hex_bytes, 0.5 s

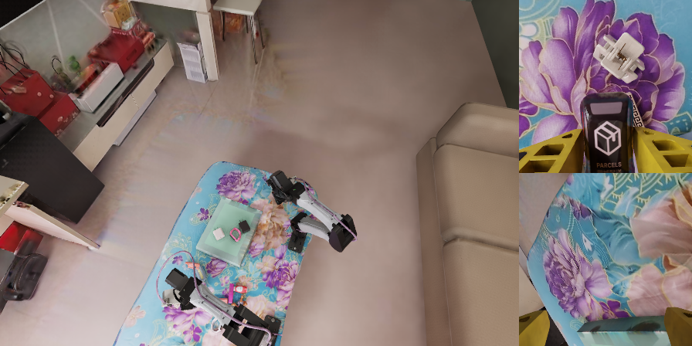R 70 1137 624, -30 80 51, 44 59 -68, 74. L -297 1177 134, -32 95 -7, -18 2 98, 32. Camera 1269, 0 84 54, 100 0 0

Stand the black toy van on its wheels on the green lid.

80080080080080080037D6919D26EC6FC806AB3B44
